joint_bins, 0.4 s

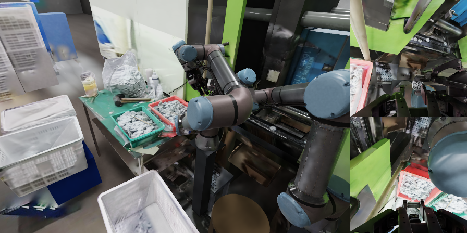R joints 160 -81 112 -168 -79 -32, 57 376 291, 7 74 -67, -95 -16 -28, 29. L joints 152 -139 123 -63 -119 -121, 44 405 309, 33 -39 -86, 3 -91 42, 38. Camera -730 -274 823, 52 65 -56, 78 -63 0

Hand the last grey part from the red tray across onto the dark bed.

122 131 128 133 117 152 52 128 128 128 128 128 128 109
